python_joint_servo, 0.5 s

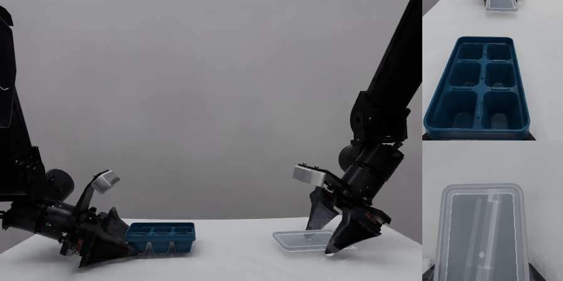R joints 1 140 94 -48 -39 -98, 415 -193 14, -9 63 -77, 99 12 -2, 68. L joints -2 143 72 5 69 66, 408 123 13, 9 -94 -33, -99 -10 2, 54. Camera -38 -10 198, 100 0 -3, 0 -100 -1
right.servo_j([0.021, 2.449, 1.634, -0.836, -0.674, -1.711])
right.gripper.move(0.068)
left.servo_j([-0.036, 2.492, 1.262, 0.084, 1.199, 1.147])
left.gripper.move(0.054)

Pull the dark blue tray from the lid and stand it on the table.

right.servo_j([0.019, 2.451, 1.634, -0.837, -0.681, -1.713])
right.gripper.move(0.088)
left.servo_j([-0.036, 2.492, 1.265, 0.071, 1.199, 1.153])
left.gripper.move(0.088)
